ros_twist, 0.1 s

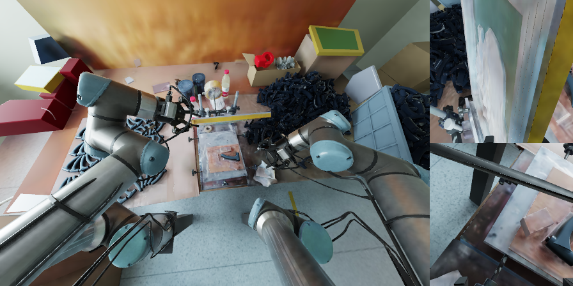R 310 -202 174, -7 46 -89, 79 57 23, 82. L 421 100 341, 25 -67 -69, -82 23 -53, 36. Camera 106 29 741, 46 -1 -89, -1 -100 0

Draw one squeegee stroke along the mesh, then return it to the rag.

right_twist: {linear: {x: -0.008, y: -0.034, z: -0.048}, angular: {x: -0.06, y: -0.23, z: 1.06}}
right_gripper: {position: 0.082}
left_twist: {linear: {x: 0.000, y: 0.000, z: 0.000}, angular: {x: 0.00, y: 0.00, z: 0.00}}
left_gripper: {position: 0.036}
